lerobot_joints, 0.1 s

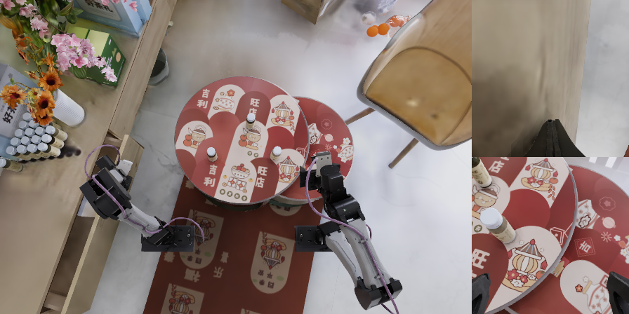R joints 19 45 42 -43 7 7, 241 -247 202, 70 12 -71, 17 -99 1, 88. L joints 41 115 44 -3 -14 58, 226 563 -63, 5 36 -93, -25 -90 -36, 0. Camera 6 31 1262, 25 0 -97, 0 -100 0
{"right_j1.pos": 19.3, "right_j2.pos": 44.8, "right_j3.pos": 42.2, "right_j4.pos": -42.9, "right_j5.pos": 6.8, "right_j6.pos": 6.5, "right_grip.pos": 98, "left_j1.pos": 41.3, "left_j2.pos": 115.1, "left_j3.pos": 44.2, "left_j4.pos": -2.6, "left_j5.pos": -14.1, "left_j6.pos": 58.0, "left_grip.pos": 0}

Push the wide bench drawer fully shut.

{"right_j1.pos": 19.3, "right_j2.pos": 44.8, "right_j3.pos": 42.2, "right_j4.pos": -42.9, "right_j5.pos": 6.8, "right_j6.pos": 6.5, "right_grip.pos": 100, "left_j1.pos": 45.1, "left_j2.pos": 118.9, "left_j3.pos": 52.8, "left_j4.pos": -0.3, "left_j5.pos": -13.1, "left_j6.pos": 63.0, "left_grip.pos": 0}
